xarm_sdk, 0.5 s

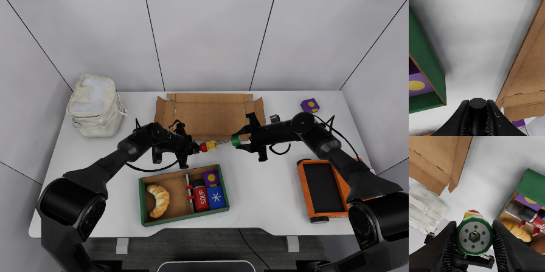R 371 -93 176, 22 66 -72, -82 -27 -50, 31. L 373 47 111, 21 -52 -83, 98 10 19, 15. Camera 10 19 856, 49 -1 -87, -1 -100 0
right.set_servo_cartesian([371.0, -92.7, 176.1, -145.1, 29.2, -53.1])
right.set_gripper_position(269)
left.set_servo_cartesian([373.0, 46.6, 110.7, 167.1, 32.0, 89.0])
left.set_gripper_position(126)

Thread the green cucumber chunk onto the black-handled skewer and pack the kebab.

right.set_servo_cartesian([374.7, -88.3, 179.1, -145.5, 26.3, -54.2])
right.set_gripper_position(228)
left.set_servo_cartesian([372.9, 46.6, 110.7, 167.1, 32.1, 89.0])
left.set_gripper_position(0)
